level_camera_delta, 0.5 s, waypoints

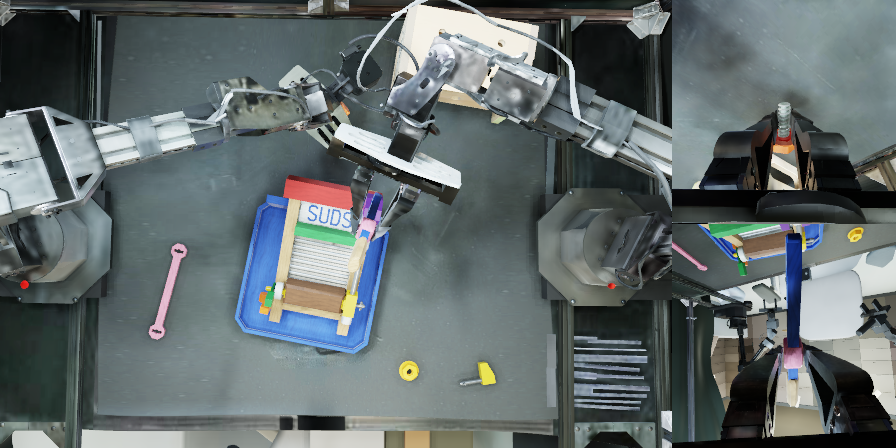R 49 583 21, -31 58 -75, 92 -2 -40, 18. L 8 812 223, 25 95 20, -63 0 77, 10. Camera 859, 2 100 5, 100 -2 0

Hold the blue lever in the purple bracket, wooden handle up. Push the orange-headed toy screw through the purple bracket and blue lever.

R494492499500501502482 L500500500500500500490
